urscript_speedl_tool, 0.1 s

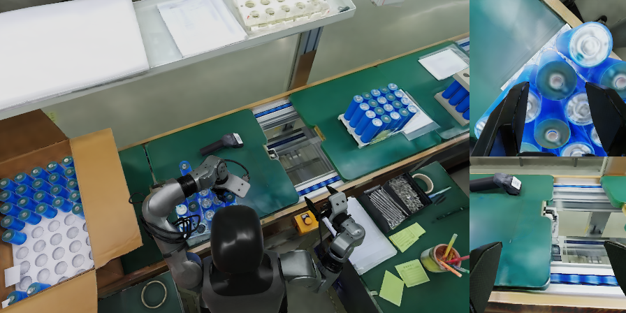R 271 903 345, -43 28 86, 90 3 44, 82. L -28 891 339, 22 97 -14, -49 -2 -87, 47. Camera 1059, -1 88 48, 100 1 0

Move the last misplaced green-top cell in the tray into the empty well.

speedl(in_tool([0.000, 0.000, 0.000, 0.00, 0.00, 0.00]), a=5) # right
rq_move(0) # right
speedl(in_tool([-0.002, 0.007, 0.063, 0.00, 0.00, 0.00]), a=5) # left
rq_move(109) # left
